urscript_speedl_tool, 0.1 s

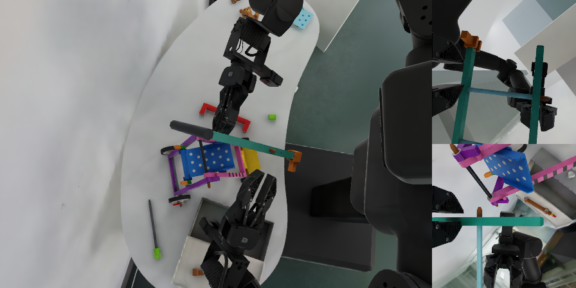R 15 656 191, -32 21 -93, 55 -75 -36, 12. L 105 621 77, 41 -25 88, -79 -57 21, 31. Camera 963, 0 97 24, 100 0 0

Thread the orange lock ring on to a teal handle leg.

speedl(in_tool([0.000, 0.000, 0.000, 0.00, 0.00, 0.00]), a=5) # right
rq_move(255) # right
speedl(in_tool([-0.003, -0.060, -0.004, -0.15, 0.08, 0.01]), a=5) # left
rq_move(179) # left
